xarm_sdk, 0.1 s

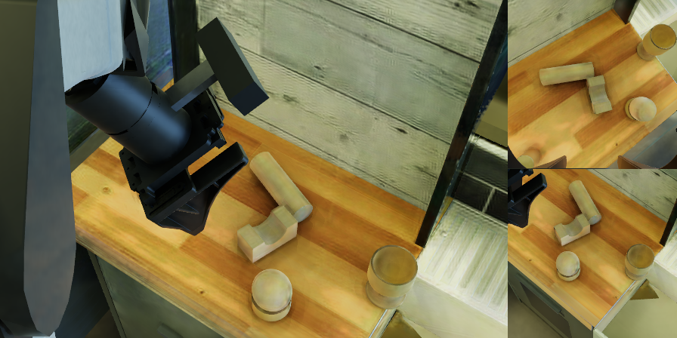R 293 139 92, 38 -33 -86, -58 -82 6, 58. Camera 16 -131 633, 51 34 -79, 56 -83 0
arm.set_servo_cartesian([293.3, 138.7, 91.8, 175.9, -30.0, -33.2])
arm.set_gripper_position(665)

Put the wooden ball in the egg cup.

arm.set_servo_cartesian([296.4, 75.1, 98.1, 179.3, -33.6, -30.9])
arm.set_gripper_position(730)
